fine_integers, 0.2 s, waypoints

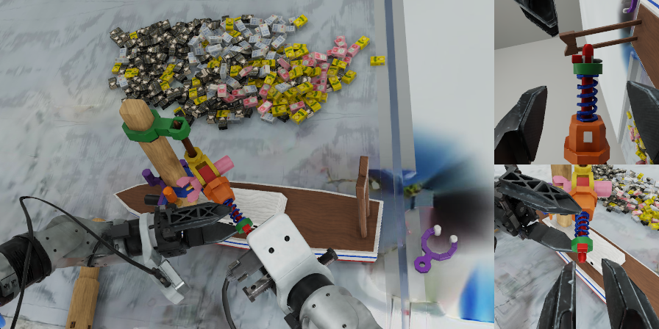R 252 -61 170, 70 62 -35, 67 -74 2, 17. L 288 -8 151, 27 -96 -7, 15 11 -98, 58. Camera 0 -198 717, 53 25 -81, 14 -97 -21
25161,-6101,17038,-21395,-8372,-14965,1734,28796,-761,15106,-989,20910,-19094,5762

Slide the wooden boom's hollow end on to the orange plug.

25166,-6115,17024,-21391,-8375,-14968,1746,27408,1124,14780,-2246,20817,-19479,5990
